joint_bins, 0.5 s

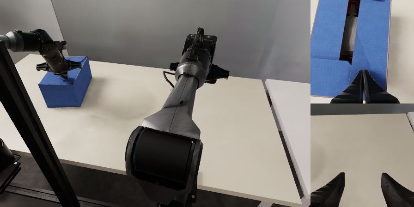R joints -6 55 -52 2 49 -2, 266 -319 269, 70 -7 -71, -10 -100 1, 54. L joints -17 90 -63 26 49 -56, 352 218 149, 46 17 -87, 32 -95 -1, 0. Camera -316 -294 630, 75 15 -64, 20 -98 1

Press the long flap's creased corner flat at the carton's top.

128 128 128 128 128 128 138 131 128 139 129 116 126 0
